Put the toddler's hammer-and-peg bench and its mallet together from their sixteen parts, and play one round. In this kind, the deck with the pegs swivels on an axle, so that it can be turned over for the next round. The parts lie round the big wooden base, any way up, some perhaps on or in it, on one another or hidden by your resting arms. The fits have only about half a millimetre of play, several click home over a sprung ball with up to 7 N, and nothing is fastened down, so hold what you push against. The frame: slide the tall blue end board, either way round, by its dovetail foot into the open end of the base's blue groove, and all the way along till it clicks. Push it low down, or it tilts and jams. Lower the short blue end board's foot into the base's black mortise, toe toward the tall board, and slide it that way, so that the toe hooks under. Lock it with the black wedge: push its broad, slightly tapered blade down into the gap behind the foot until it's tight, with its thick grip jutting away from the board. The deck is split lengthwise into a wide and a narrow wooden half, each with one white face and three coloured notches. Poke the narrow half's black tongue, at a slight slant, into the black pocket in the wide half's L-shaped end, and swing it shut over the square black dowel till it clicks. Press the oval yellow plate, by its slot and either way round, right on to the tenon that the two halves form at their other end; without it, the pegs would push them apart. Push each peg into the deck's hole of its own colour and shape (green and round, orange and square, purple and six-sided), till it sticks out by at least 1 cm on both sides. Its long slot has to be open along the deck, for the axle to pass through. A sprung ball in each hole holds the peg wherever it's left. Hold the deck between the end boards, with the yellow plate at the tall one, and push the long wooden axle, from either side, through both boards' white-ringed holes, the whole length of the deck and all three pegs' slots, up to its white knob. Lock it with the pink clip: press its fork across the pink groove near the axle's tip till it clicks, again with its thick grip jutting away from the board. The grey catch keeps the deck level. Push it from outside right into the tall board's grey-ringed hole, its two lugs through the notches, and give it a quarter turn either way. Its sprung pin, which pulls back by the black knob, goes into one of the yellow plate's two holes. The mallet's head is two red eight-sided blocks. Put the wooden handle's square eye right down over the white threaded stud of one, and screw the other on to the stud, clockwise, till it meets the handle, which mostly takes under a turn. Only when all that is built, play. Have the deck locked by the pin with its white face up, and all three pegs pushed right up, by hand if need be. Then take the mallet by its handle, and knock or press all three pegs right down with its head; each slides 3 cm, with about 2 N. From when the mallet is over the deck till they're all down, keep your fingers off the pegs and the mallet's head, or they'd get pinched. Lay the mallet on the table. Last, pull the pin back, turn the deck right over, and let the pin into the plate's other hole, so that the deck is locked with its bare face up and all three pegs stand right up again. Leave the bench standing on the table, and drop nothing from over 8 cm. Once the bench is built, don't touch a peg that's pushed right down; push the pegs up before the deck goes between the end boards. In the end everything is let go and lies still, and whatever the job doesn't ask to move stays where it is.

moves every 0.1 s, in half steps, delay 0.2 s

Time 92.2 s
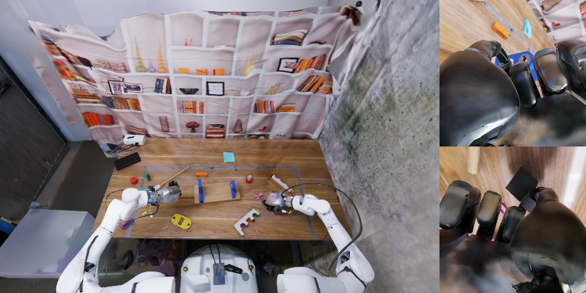C553 R576817379482597485565500424020e624735281 L440782392496555583600500505000e380728274

hold
R500510500498502499490
R500518500
R500522500499502497490
R499520502
R497514501499502497490
R498516499
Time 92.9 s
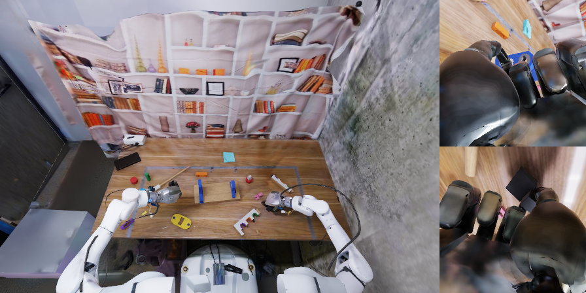C553 R576820379484597485564499424020e623736282 L440782392496555583600500505000e380728274

R500516500
R498516499
R500510500
R499504502
hold
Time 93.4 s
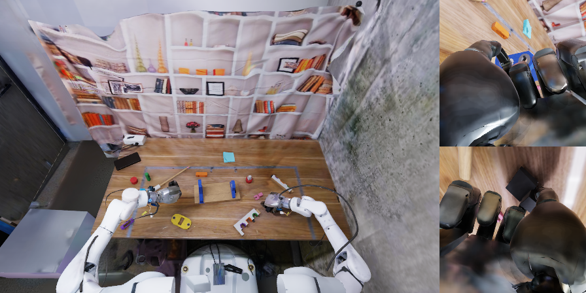C553 R576823379484598484564498423020e623737282 L440782392496555583600500505000e380728274

hold
R500502500500500500515
R500502500500500500515
R501502498500500500513
hold
hold
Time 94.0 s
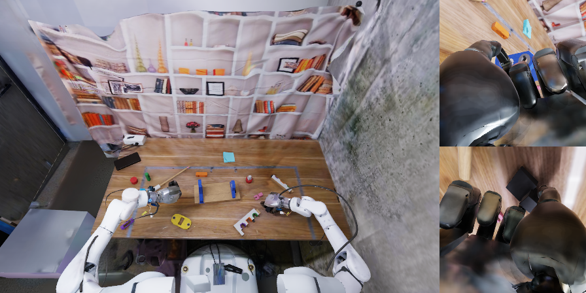C553 R576823379484598485564498423030e623737282 L440782392496555583600500505000e380728274

hold
R503484502
R504466505
R508454507
R508454507
R503460502511498488510
